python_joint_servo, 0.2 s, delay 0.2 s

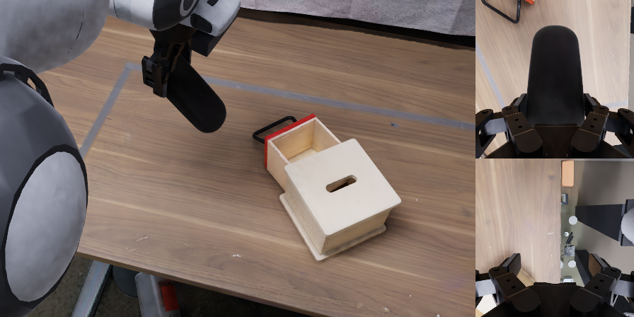R joints -1 -41 0 -154 1 112 46, 321 -248 298, -3 1 -100, -100 2 3, 85. L joints -14 -1 15 -125 10 126 53, 536 292 254, 3 14 -99, -98 21 0, 67. Camera 2 48 858, 55 14 -83, 24 -97 0
right.servo_j([-0.018, -0.716, 0.007, -2.693, 0.016, 1.949, 0.797])
right.gripper.move(0.085)
left.servo_j([-0.238, -0.017, 0.261, -2.187, 0.176, 2.199, 0.929])
left.gripper.move(0.067)

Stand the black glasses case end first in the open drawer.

left.servo_j([-0.363, 0.020, 0.106, -2.146, 0.512, 2.203, 0.721])
left.gripper.move(0.027)
